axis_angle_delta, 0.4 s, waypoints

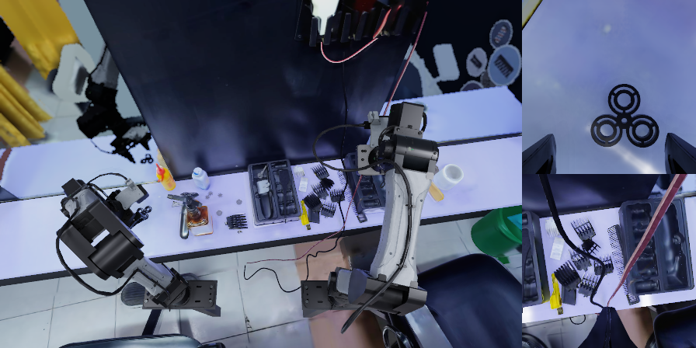R 277 -273 298, 45 1 -89, 2 -100 0, 0. L 250 395 34, 35 -25 -90, -71 -70 -8, 69. Camera -110 -19 984, 46 1 -89, 0 -100 -1

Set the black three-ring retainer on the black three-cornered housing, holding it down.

right position: 0.0 0.0 0.0; gripper: 0.1
left position: -0.3 -0.6 -1.0; rotation: -0.66 0.74 -0.11 2.7; gripper: 7.0
